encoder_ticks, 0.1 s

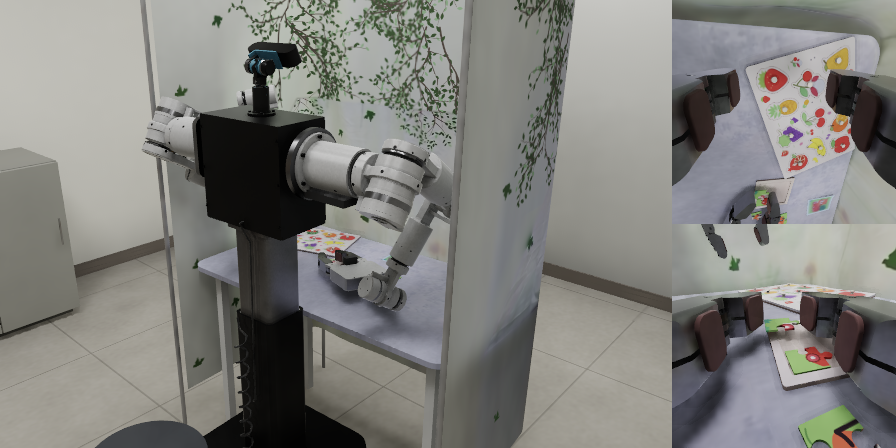R joints -32 95 103 85 118 85 150, 418 132 33, 42 90 -8, 90 -42 -6, 44. L joints 31 108 66 107 -136 135 -49, 442 434 117, 26 0 -97, 96 -3 26, 102. Camera -1083 -1141 869, 72 60 -34, 64 -77 0
1680,3127,3221,3015,3385,3013,3757,44,2402,3282,2796,3266,501,3589,1487,102

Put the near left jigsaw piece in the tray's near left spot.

1699,3130,3224,2995,3382,2985,3782,44,2402,3282,2796,3266,501,3589,1487,102
